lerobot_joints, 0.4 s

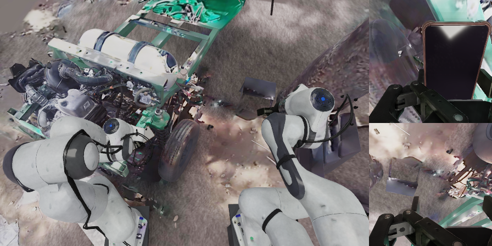R joints -3 -62 -7 -159 -3 127 -9, 355 -351 766, 49 0 -87, -2 100 -1, 88. L joints -52 -11 53 -170 2 182 55, 411 265 467, 33 -15 -93, 80 57 20, 75. Camera -187 36 1528, 55 -2 -84, -3 -100 1
{"right_j1.pos": -2.6, "right_j2.pos": -62.2, "right_j3.pos": -7.3, "right_j4.pos": -159.3, "right_j5.pos": -2.8, "right_j6.pos": 126.5, "right_j7.pos": -9.3, "right_grip.pos": 99, "left_j1.pos": -52.0, "left_j2.pos": -11.4, "left_j3.pos": 53.2, "left_j4.pos": -169.5, "left_j5.pos": 2.1, "left_j6.pos": 182.4, "left_j7.pos": 55.5, "left_grip.pos": 85}

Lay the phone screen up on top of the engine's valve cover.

{"right_j1.pos": -2.6, "right_j2.pos": -62.2, "right_j3.pos": -7.3, "right_j4.pos": -159.3, "right_j5.pos": -2.8, "right_j6.pos": 126.5, "right_j7.pos": -9.3, "right_grip.pos": 100, "left_j1.pos": -31.8, "left_j2.pos": -19.3, "left_j3.pos": 34.8, "left_j4.pos": -170.8, "left_j5.pos": 7.6, "left_j6.pos": 174.2, "left_j7.pos": 50.9, "left_grip.pos": 60}
